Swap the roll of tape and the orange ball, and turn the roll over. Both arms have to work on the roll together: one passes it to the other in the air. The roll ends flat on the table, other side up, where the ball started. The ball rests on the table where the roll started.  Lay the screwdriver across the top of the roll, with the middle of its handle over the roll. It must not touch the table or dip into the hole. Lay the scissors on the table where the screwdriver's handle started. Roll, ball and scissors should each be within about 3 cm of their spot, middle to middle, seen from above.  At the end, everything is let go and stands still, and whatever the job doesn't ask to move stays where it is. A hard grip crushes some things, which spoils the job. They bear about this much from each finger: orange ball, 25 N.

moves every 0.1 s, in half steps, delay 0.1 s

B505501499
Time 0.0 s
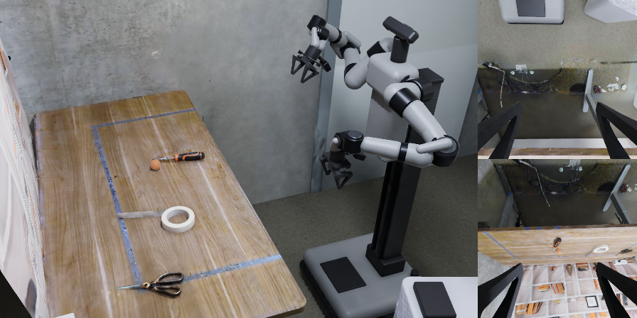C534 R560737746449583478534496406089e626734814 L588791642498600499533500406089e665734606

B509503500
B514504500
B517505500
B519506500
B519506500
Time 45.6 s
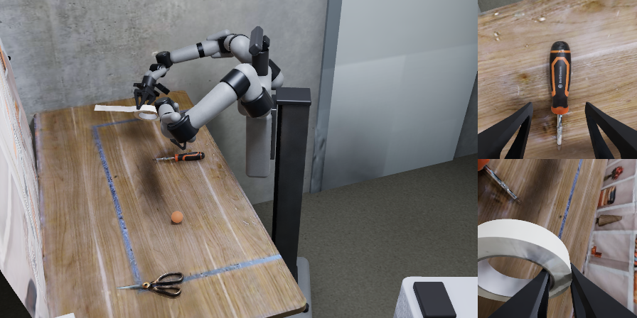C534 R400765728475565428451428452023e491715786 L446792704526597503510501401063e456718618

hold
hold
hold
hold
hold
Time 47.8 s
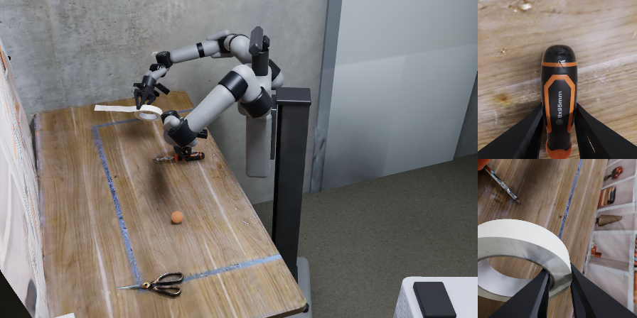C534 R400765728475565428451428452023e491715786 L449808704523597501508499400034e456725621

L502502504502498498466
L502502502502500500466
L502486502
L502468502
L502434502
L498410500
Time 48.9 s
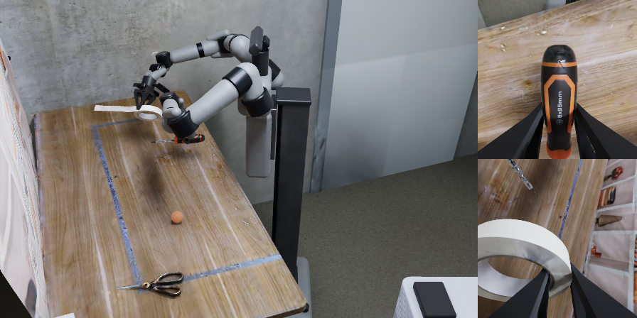C534 R400765727475565428451428452023e491715786 L450786705524597503509501400034e457714618

L500486496e502474502
L498492496
L498496498
L498496498
L498494500
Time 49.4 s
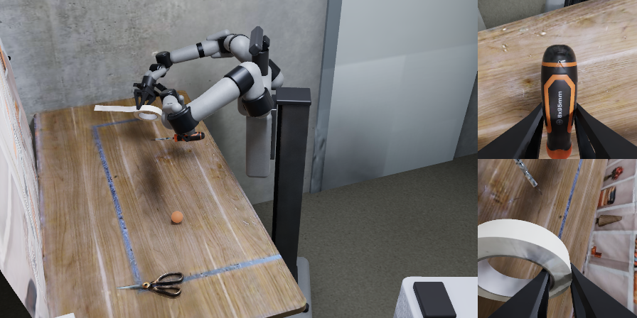C534 R400765727475565428451428452023e491715786 L450784705524597502509500400034e457711618

L498496498
hold
hold
hold
hold
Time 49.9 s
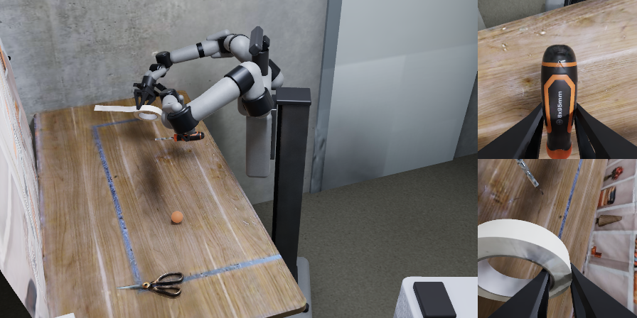C534 R400765727475565428451428452023e491715786 L450784704524597502509500400034e458708616

L495506482498498500490e506490494
L475522434494492500490e520466475
L450536363488484501490e543434453
L430532300488474503490e570410435
L429506269492464507490e593400429
L447478265499458508490e611404432
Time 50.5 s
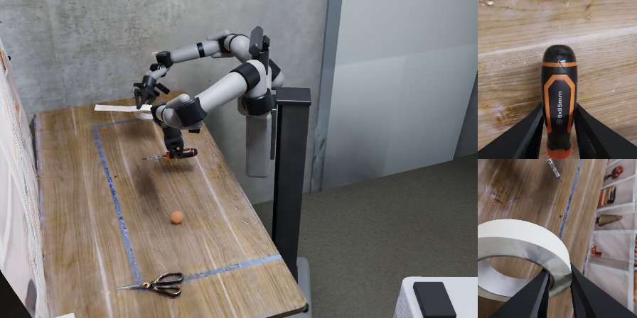C534 R400765728475565428450428452023e491715786 L441791671524597500522494403034e469696608

L468458290505458508490e614420445
L488454338511464507490e599444461
L495466402509476507490e566468477
L497482462504490506490e529486490
L498494496
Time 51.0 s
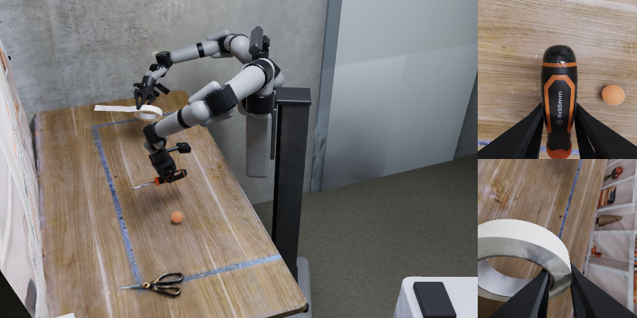C534 R400765727475565428451428452023e491715786 L438784635519598510547500412034e488683598

hold
hold
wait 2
R503508488502496500490e494502496
R511526455512486497490e479504487
R524550410524472498490e460506473
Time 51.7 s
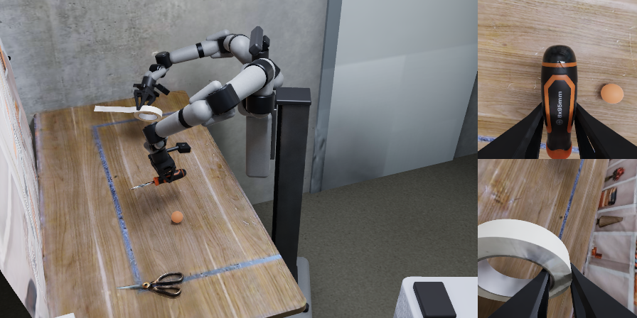C534 R401767724478567429452429448023e488715784 L438783636518598511547501412034e489682598

R537566373536460501490e441504456
R548572356547450507490e430498441
R557566349553440514490e423490427
R558558359560436524490e422478416
R552552382560436532490e429470409
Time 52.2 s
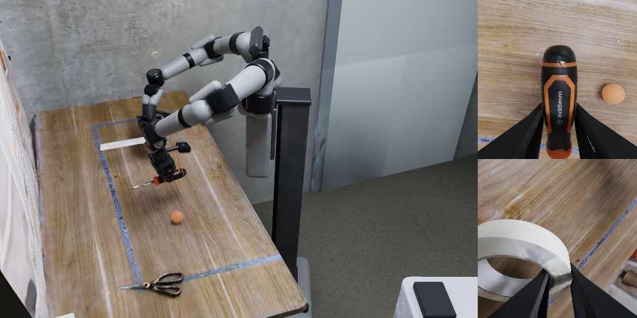C534 R414787694498591459487459410023e474714771 L438783636519598511546501411034e489682598

R541542409559440536490e441466410
R527530436551450536490e456466419
R517518457538460531490e471470436
R506508475524476520490e483480459
R497500492511492511490e495490482
